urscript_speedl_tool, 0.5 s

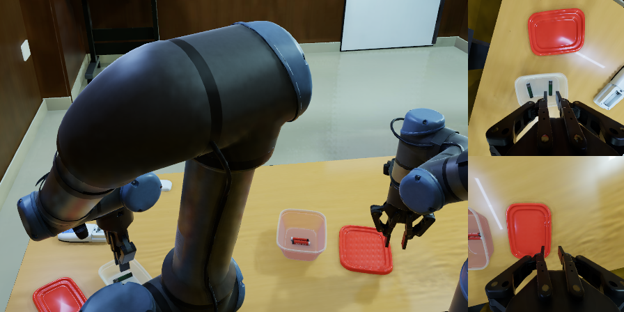R 369 718 821, 0 100 0, 98 0 -17, 32. L -244 723 761, 0 100 0, -57 0 82, 21. Camera 775, 0 51 86, 100 0 0

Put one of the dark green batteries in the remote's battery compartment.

speedl(in_tool([0.001, 0.000, -0.001, 0.00, 0.00, 0.00]), a=5) # right
rq_move(163) # right
speedl(in_tool([0.002, 0.001, 0.062, 0.00, 0.00, 0.00]), a=5) # left
rq_move(194) # left
